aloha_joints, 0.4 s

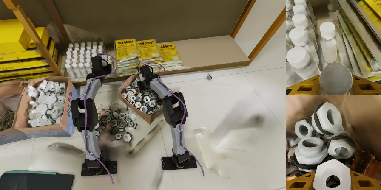R joints 19 122 100 -36 -1 -2, 507 -53 104, 50 19 -84, 36 -93 0, 31. L joints -3 119 101 -11 4 2, 609 191 213, 87 -11 -48, -13 -99 0, 26. Camera -152 -10 968, 56 -4 -83, -6 -100 0
[-0.044, 2.078, 1.768, -0.189, 0.075, 0.041, 0.28, 0.329, 2.129, 1.750, -0.625, -0.021, -0.031, 0.33]

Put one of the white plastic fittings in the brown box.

[-0.044, 2.078, 1.768, -0.189, 0.075, 0.041, 0.00, 0.329, 2.129, 1.750, -0.625, -0.017, -0.031, 0.62]
